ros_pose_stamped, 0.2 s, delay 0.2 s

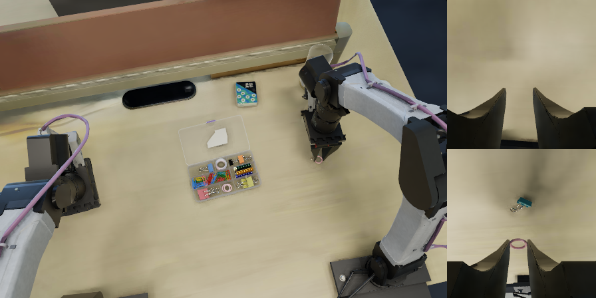R 286 -238 49, -7 -1 -100, -6 -100 2, 19. L 241 303 109, 39 4 -92, 11 -99 0, 30. Camera 3 43 868, 38 -6 -92, -16 -99 0
right_pose: {position: {x: 0.2864, y: -0.2385, z: 0.0489}, orientation: {x: 0.999, y: -0.029, z: -0.034, w: 0.008}}
right_gripper: {position: 0.0194}
left_pose: {position: {x: 0.2405, y: 0.3033, z: 0.1090}, orientation: {x: -0.978, y: -0.052, z: -0.200, w: 0.012}}
left_gripper: {position: 0.0300}

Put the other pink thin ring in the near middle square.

right_pose: {position: {x: 0.2922, y: -0.2369, z: 0.0687}, orientation: {x: 1.000, y: -0.028, z: -0.008, w: 0.003}}
right_gripper: {position: 0.0073}
left_pose: {position: {x: 0.2404, y: 0.3034, z: 0.1089}, orientation: {x: -0.979, y: -0.052, z: -0.199, w: 0.013}}
left_gripper: {position: 0.0301}
